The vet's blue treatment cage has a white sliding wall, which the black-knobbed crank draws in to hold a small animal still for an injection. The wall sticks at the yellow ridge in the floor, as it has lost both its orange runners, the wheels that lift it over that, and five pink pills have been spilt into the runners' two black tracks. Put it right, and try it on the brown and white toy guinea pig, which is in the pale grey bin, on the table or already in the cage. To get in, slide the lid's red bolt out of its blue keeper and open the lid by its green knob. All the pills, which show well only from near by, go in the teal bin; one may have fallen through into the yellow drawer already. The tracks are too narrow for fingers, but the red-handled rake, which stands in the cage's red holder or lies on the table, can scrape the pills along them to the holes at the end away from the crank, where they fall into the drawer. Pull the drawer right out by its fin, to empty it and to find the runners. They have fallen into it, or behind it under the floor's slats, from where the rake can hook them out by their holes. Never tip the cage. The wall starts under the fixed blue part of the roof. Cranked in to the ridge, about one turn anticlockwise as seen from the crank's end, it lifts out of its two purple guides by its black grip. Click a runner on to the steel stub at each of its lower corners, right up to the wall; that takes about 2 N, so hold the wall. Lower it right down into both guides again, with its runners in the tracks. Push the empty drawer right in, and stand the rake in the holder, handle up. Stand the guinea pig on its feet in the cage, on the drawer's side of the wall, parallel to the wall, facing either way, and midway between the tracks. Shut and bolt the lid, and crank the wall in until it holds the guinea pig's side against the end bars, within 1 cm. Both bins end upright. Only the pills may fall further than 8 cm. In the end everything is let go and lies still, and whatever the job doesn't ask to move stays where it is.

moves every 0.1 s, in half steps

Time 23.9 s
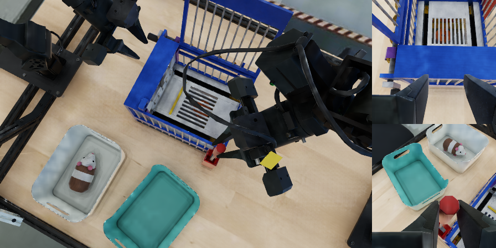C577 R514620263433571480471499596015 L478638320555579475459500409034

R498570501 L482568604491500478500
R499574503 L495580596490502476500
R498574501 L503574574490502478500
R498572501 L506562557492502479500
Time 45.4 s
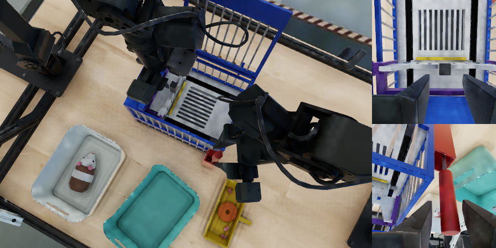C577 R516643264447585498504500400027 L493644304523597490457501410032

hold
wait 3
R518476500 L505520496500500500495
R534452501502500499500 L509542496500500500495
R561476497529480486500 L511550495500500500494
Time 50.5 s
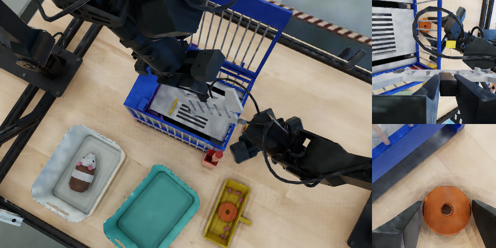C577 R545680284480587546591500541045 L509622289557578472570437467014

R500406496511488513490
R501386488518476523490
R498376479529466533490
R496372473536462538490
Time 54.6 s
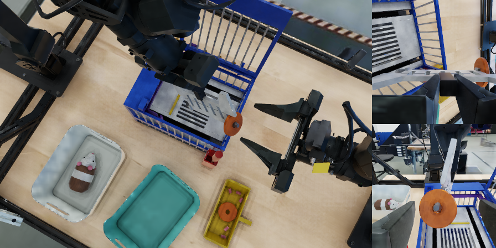C577 R529620275411517541542498591059 L508622290556579473560440448014

R524520448542462462500 L486498516548562479490
R510546444556450451500 L491492513550566476490
R505558446558448450500 L496490511551566473490
R502562448557444452500 L502490508551566473490
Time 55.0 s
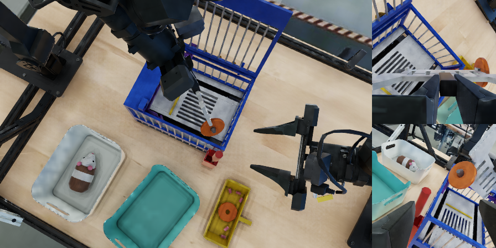C577 R531629264409537518501458591059 L506621293556578474518458411014

R502564450557442452500 L505490506551564473490
R500560453556440455500 L508488503550564471490
R501562455556438455500 L510490502550564471490
R500560458553434459500 L508492498551564473490
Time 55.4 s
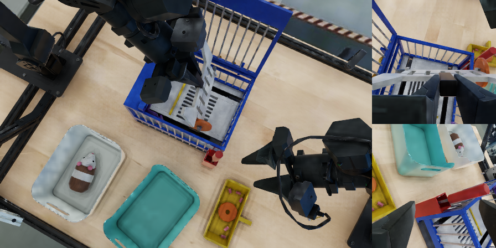C577 R532641254421561499450436558059 L508619294559577474469492405014

R498560459552432461500 L510494497554564474490
R496560460548430461500 L509500496552564475490
R492556461546428462500 L505502493553564476490
R491556464542424464505 L503504492553566476490
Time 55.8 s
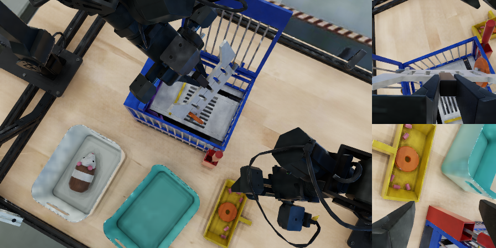C577 R531653246445582487417444503060 L509619293560576475433531433014

R490556465541424465505 L502506490553566476490
R488556466539422466500 L502510490552566479490
R487556464538422464500 L502510490552564479490
R486554467535420463500 L501510488551566477490
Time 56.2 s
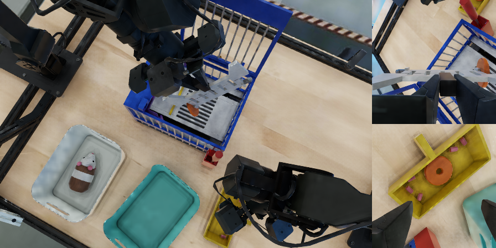C577 R529664239475596487421472445064 L509620291559577474419557485014

R487552469535420463500 L501508488551566477490
R489542477529432468500 L503506492546558480490
R492534479524442473500 L503504492538550482490
R496518491513470485500 L503502496520526490490
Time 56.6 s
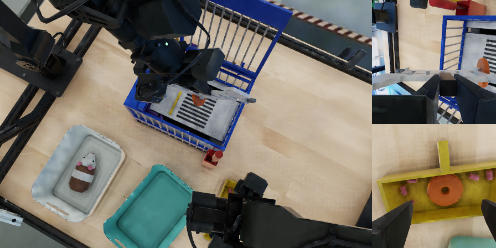C577 R528672234499600499451499413064 L510621289558577473430564532014

R498506496505490496500 L500500500507508497490
hold
hold
hold
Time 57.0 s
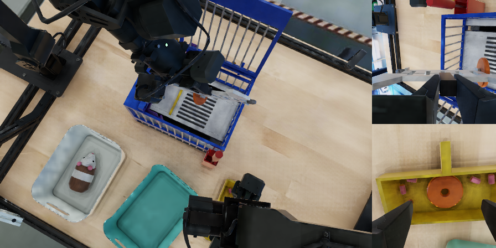C577 R527673234500600500453500412064 L510621290558577474431564533014

hold
R497522499
R497542499
R497552499
R499548498
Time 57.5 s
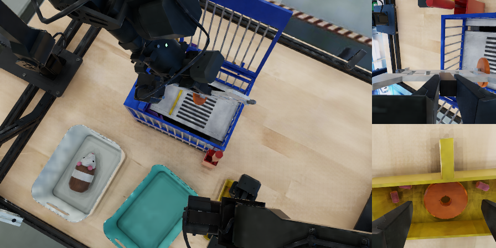C577 R527680234500600500453500412064 L510621289558577473431564533014

R500528500500500500470
R501510502500500500470
R500500500500500500481
R500500500500500500489
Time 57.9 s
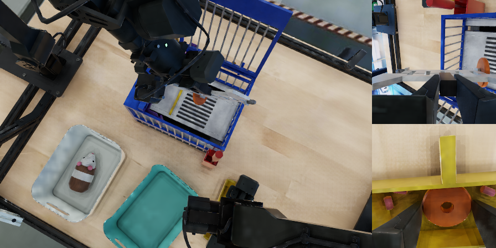C577 R527682234500600500453500412045 L510621289558577473431564533014

R500500500500500500489
R500500500500500500489
R502470499
R502440499
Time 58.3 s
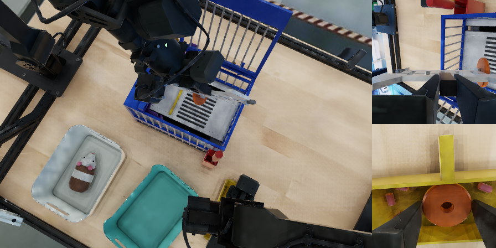C577 R527679234499600500453500412045 L510621289558577473431564533014

R510420515490530507490
R516418528481562516490
R520424537475584521490
R518430538473590522490
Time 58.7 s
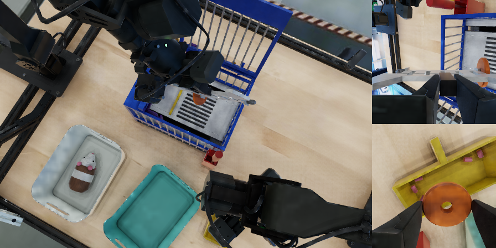C577 R530663239487599491421484441045 L510621289558577473431564534014

R517432539471590523490
R515430540471590523490
R516430543469590524490
R517430545467590523490
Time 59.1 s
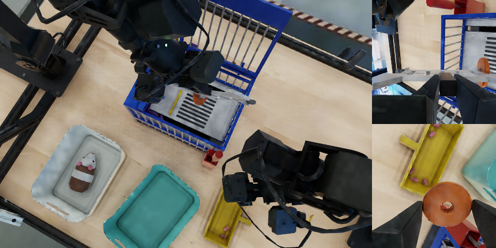C577 R533649248464592488407464504045 L510621289558577473431564534014

R518430547467590523490
R519430544468588525490
R521430548466588526490
R522432549462588527490
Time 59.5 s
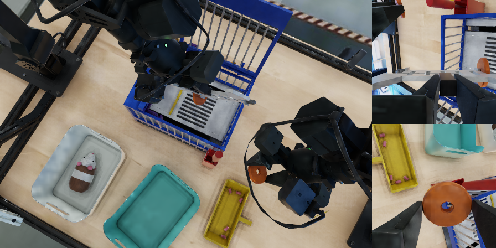C577 R536635257444583498437458565045 L510621289558577473431564534014

R522434554460586528490
R523436556460584528490
R518438560459584531490
R514442565459584531490
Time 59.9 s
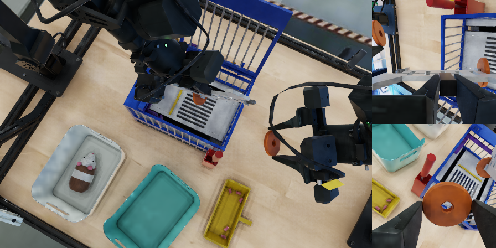C577 R540623269432572516495474596045 L510621289558577473431564534014

R505450571458582532490
R499454576457580534490
R477490562471552523490
R459522544487524511490
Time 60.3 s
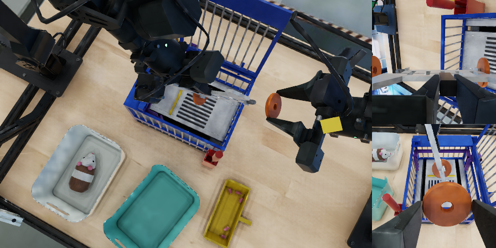C577 R537617282431565532542499591045 L510621289558577473431564534014

R469524519499506503490
R492508506
hold
hold
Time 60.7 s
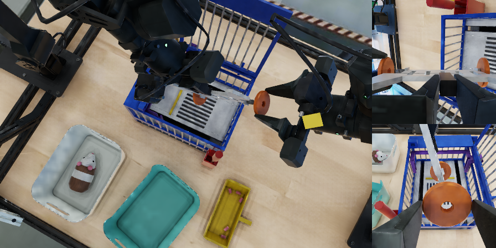C577 R535620284431564533543500590045 L510621289558577473431564534014

hold
R492508506
R482514509
R480518510
R484516508
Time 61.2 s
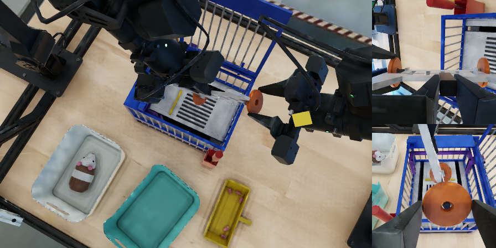C577 R532622285431564533543499590045 L510621289558577473431564534014

R486516507
R483514506
R491508504
hold
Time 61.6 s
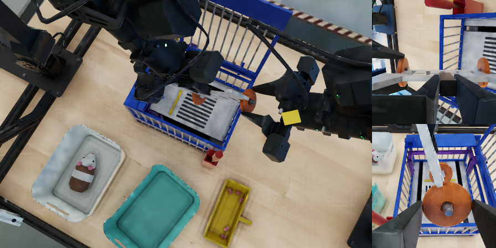C577 R530624286431564534543499590045 L510622290558577474431564534014

hold
hold
R498500501500502500515
R498500501500502500515
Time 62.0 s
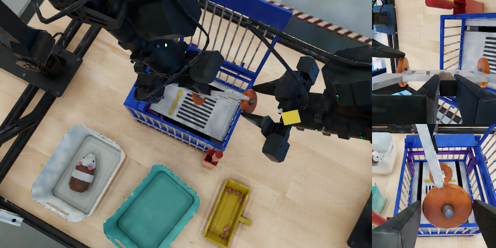C577 R530624286431564534544499590053 L510621289558577474431564534014

R500500500500500500512
hold
hold
hold
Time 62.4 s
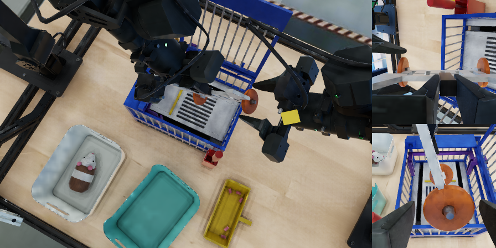C577 R529624286431564534544500590059 L510621289559577473431564533014

R520484490 L494502505492482511490
R538468482 L488504512483464519490
R551486453500504500500 L482502518474446528490
R553512425502506499500 L480502523469438533490
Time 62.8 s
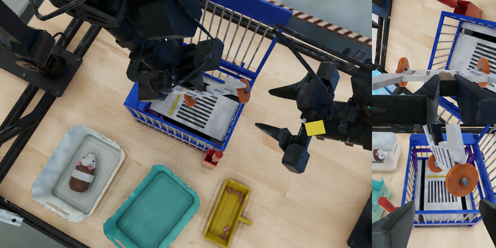C577 R537621279432564534544499590059 L507621292554582479417556505014

R535556412501506497494 L477502522467432534490
R514578415500506500494 L477502522469432533490
R497594415500502500490 L477500520472432534490
R490596416500502500493 L477502522472430534490
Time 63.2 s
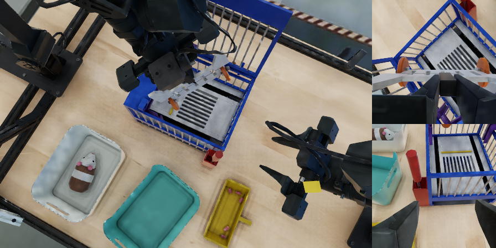C577 R540637262433565537547498588050 L503622296543589485417532455014

R488596415499500503490 L478504524474428533490
R489594414500498504494 L478506524474428533490
R495590411500496504490 L478514524476430534490
R500590409499496503493 L477522522479432535490
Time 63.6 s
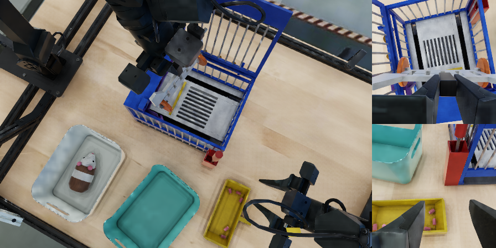C577 R538656244431563536545498589038 L498624301529595488446506416014

R510592411497496504494 L484540517490458520490
R514592411498496505500 L488552508497484508490
R515580430 L495536503
R514564446500498500500 L499510503
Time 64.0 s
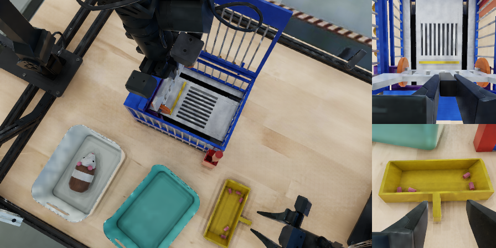C577 R541672228429561534543500590034 L496631303523597489457500410014

R507534474
R505512491
hold
hold
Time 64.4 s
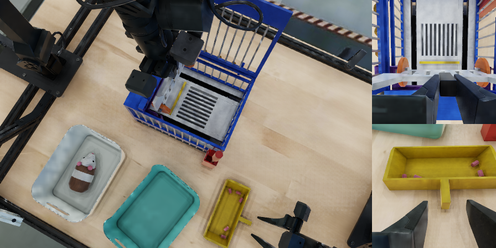C577 R542675226429562534542499591034 L496631303524596489457500410014

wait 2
R486512507500500500490 L500518500
R473524513500498500490 L498538501
R467524514499498503491 L498548501
R470522512 L500546500
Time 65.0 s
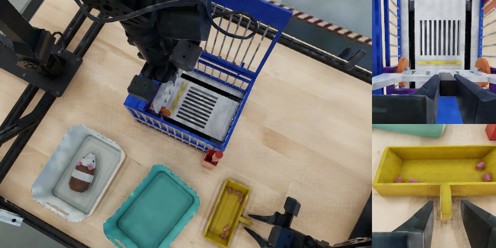C577 R537679228429562533542500591023 L495638303524596489457500410014

R483512506500500500476 L500542500
R492504502500500500477 L500542500
R500502500502498499489 L500546500
R500500500500500500490 L501552502
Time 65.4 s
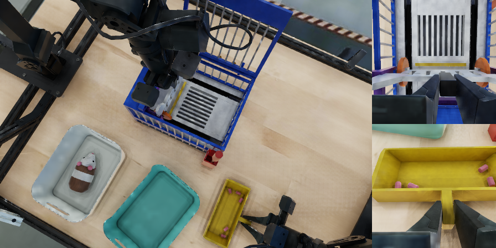C577 R536680229428561533542500591010 L495647303524596489457500410014

R501468497500500500490 L500548500
R502438495501498502490 L500540500
R499408470508492507490 L500520500500500500517
R491388444512484516490 L500508500500500500517
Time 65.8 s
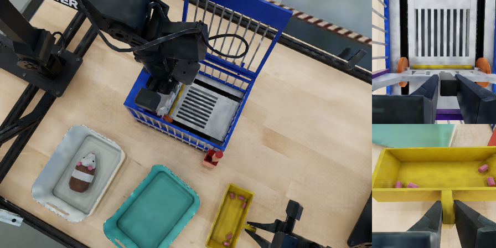C577 R536667225425558532538498592010 L496653303524596489457500410022

R454390451513484514490 L500500500500500500514
R421402470512486510490 L498502501
R388428485504484503490
R375456494498482496490
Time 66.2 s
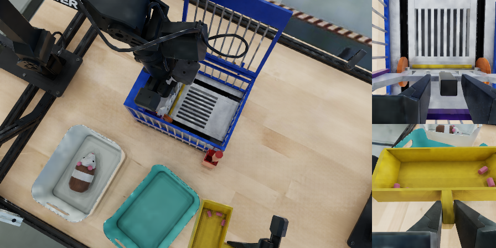C577 R519651219420553526528495596010 L495653303524596489457500410030

R364480499492478493490
R364496499489476492490
R375508503487480495490
R385512500484484499490
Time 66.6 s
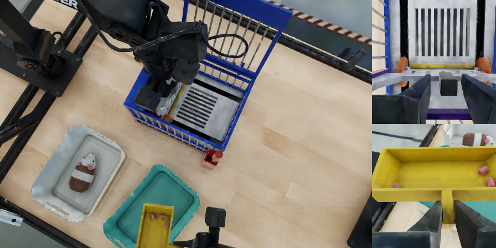C577 R493652219420559510514502599010 L495653303524596489457500410030

R425500501472504516490
R458486496459522529490
R478482491451528533490
R482482486451526533490
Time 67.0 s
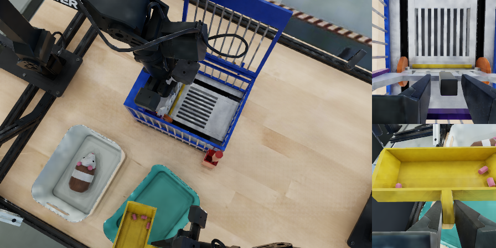C577 R484650218412546507524532591010 L495653303524596489457500409030

R486482480450522533490
R489482477449520532490
R490484485444518527490
R493482490442518523490
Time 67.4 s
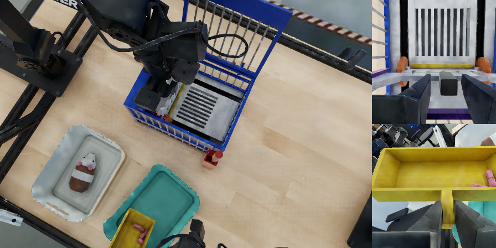C577 R482647214405530507527568569010 L495653303524596489457500409030

R494484501443516519490
R495484504442516517490
R497488521439514512490
R498488532437512508490
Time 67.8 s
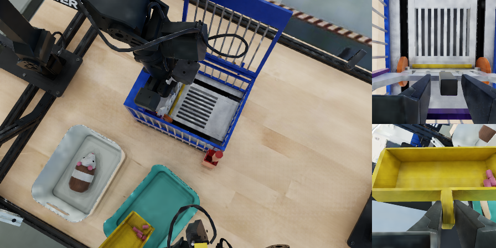C577 R481644217403523509525591532010 L495653303524596489457500409030

R500490540438512506490
R500492540438512506490
R499496543438512506490
R499496545436512506490
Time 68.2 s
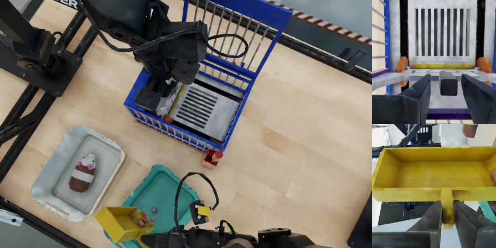C577 R481643225403524508522597488010 L495653303524596489457500409030

R502496546438512506490
R505498547438512506490
R504498545438512506490
R506498544438512506490
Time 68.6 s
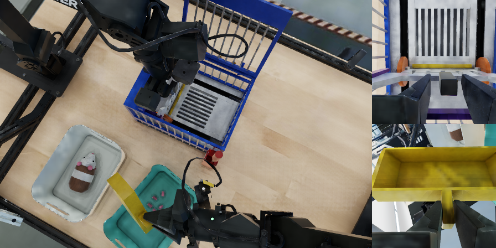C577 R481643235403524508516583446010 L495653303524596489457500409030

R507496541438512506490
R508498539438512506490
R507498537438512506490
R508498534438512506490
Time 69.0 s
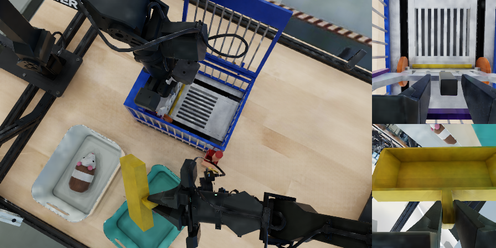C577 R483644242403524508506552415010 L495653303524596489457500409030

R508496530441512506490
R508496525445512507490
R504496513469506504490
R502496504490502503490
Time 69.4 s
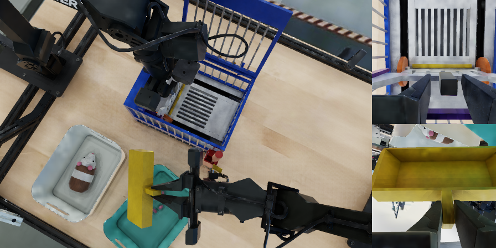C577 R484644246403523508497524403010 L495653303524596489457500409030

hold
hold
R498496501
R498496501
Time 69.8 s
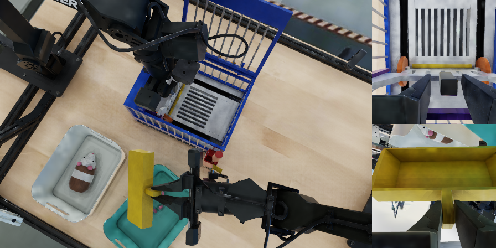C577 R484643246403523508498525403010 L495653303524596489457500409030

hold
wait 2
R523484493521496498490 L493472503
R545468483543492497490 L487444504
R575454475566486495490 L486424467502518495500
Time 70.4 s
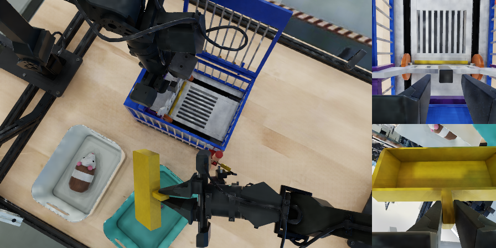C577 R488640245403522508501538408010 L494648304524596489458500409030

R594448470575482495490 L488422430503534492500
R611458473581476494490 L472444396505554493509
R617470476584474495490 L448474388510562497509
R617498485587474491490 L419508393514566502514
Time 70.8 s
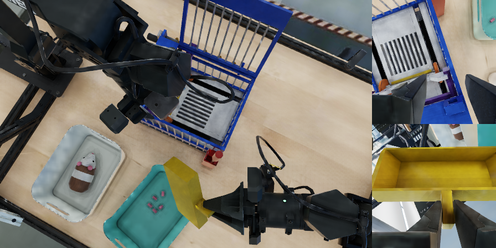C577 R512630239403523503518584449010 L487637283523596484426506433039

R614520491586474489490 L406524408515566504509
R605546507587476487490 L393542425519566506513
R594564515587478487490 L386550435520566508509
R581580530587480482490 L384556445520564508514
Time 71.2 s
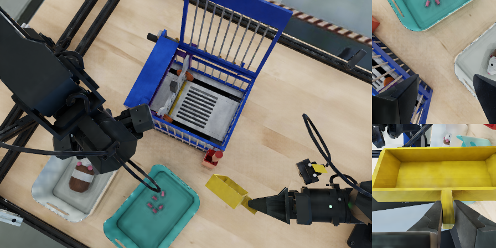C577 R532639241405531502531595510010 L465645268511599488404508474055

R570586539587482478490 L385560451518564509510
R563594556586486471490 L391568453517566507509
R556596566585488470490 L396574450517568507505
R550594580583488464490 L419570457516558506500
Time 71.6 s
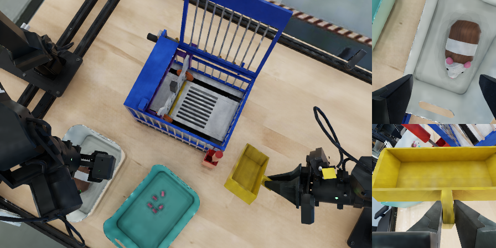C577 R545657252412545513543565563010 L444658258502600497402502520066

R546592586580486459490 L440564464513546505500
R534586597572486456490 L473536482506524504500
R522582600566486457490 L491514495503508501500
R507564588550490465490
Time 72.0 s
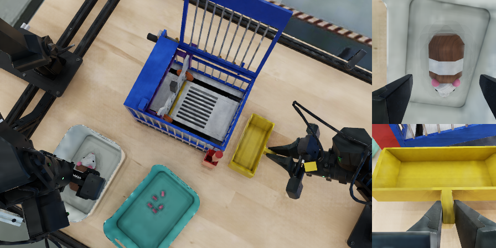C577 R551674271425559529545514588010 L439664254500600501406500535066

R499548572538492473490
R498526537518496487490
R501510511505500496490
hold
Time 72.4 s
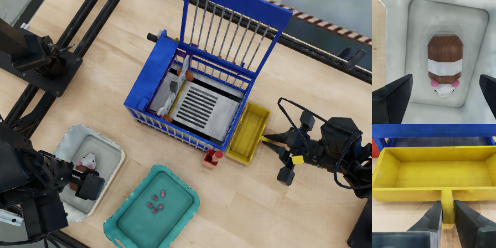C577 R551679278429562534543499590010 L439664254500600501406500535066

hold
hold
hold
R487498506 L500526500
R475496512499500498490 L496554502
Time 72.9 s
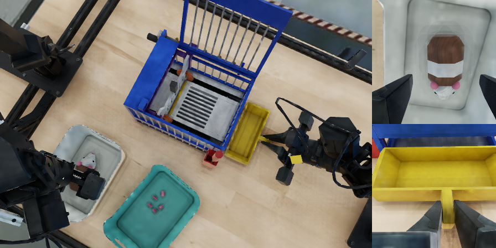C577 R550678278429562534543500590010 L439667255500600501406500535066

R464496517 L497566504500500500494
R462498518 L497562504500500500494
R456500519 L498536501500500500470
R449500523 L500512500500500500473
